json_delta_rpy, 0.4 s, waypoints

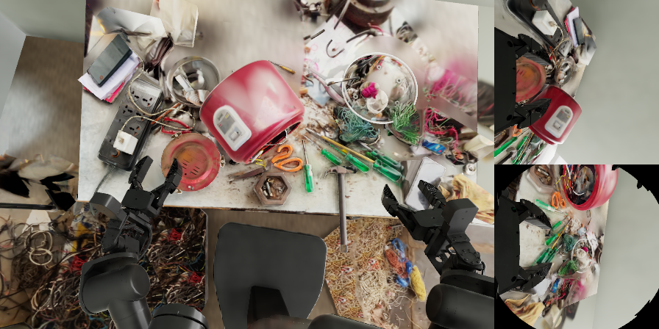R 362 -255 196, 75 19 -64, 26 -97 1, 88. L 340 393 207, 94 -14 -30, -3 -93 36, 85. Camera 228 148 975, 17 2 -99, 14 -99 0

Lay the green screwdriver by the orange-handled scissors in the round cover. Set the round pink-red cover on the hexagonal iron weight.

{"right": {"position": {"x": -9.2, "y": 54.9, "z": -32.5}, "rotation": {"roll": 0.0, "pitch": 2.6, "yaw": -0.3}, "grip": 0.76}, "left": {"position": {"x": -30.5, "y": -42.6, "z": -36.0}, "rotation": {"roll": -17.3, "pitch": -3.4, "yaw": 13.9}, "grip": 0.65}}
